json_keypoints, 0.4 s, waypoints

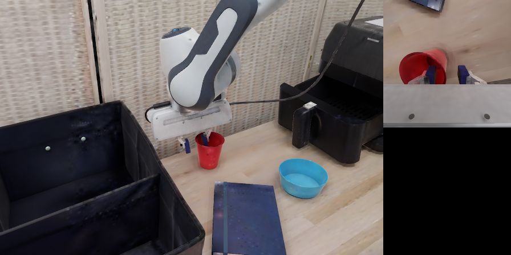R 535 89 69, -7 -16 -99, 31 94 -17, 36. Camera -88 508 551, 73 -47 -50, -54 -84 2
{"arm": {"points": [542.7, 107.6, 187.0, 526.1, 62.7, 73.5, 543.3, 115.3, 64.0]}}

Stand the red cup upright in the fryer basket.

{"arm": {"points": [540.5, 104.5, 186.2, 525.2, 57.9, 73.2, 542.6, 110.1, 63.2]}}
